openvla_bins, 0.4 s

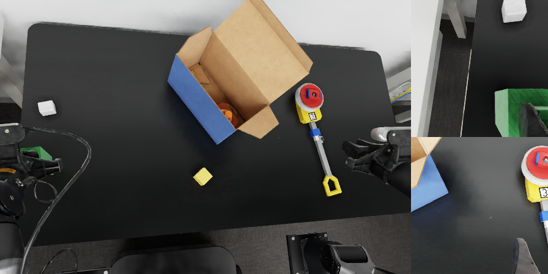R 335 20 692, -30 -41 86, 95 -8 29, 30. L -355 39 603, -31 -26 91, 95 -11 29, 18. Camera 850, 25 -24 -94

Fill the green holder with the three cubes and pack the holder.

128 128 128 128 128 128 76 128 128 130 128 128 128 0
